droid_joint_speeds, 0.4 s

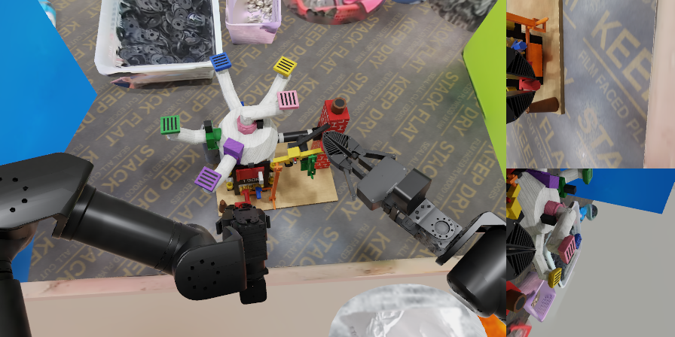R joints -5 -68 14 -134 -49 12 0, 484 -137 270, 75 66 -8, 65 -71 27, 0. L joints 77 158 56 -127 -38 32 -79, 417 32 75, 56 12 -82, -14 99 5, 13. Camera 146 3 873, 42 0 -91, 0 -100 0

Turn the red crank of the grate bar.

[0.00, 0.00, 0.00, 0.00, 0.00, 0.00, 0.00, 1.00, -0.07, 0.39, 0.04, 0.34, 0.29, -0.28, -0.32, 1.00]
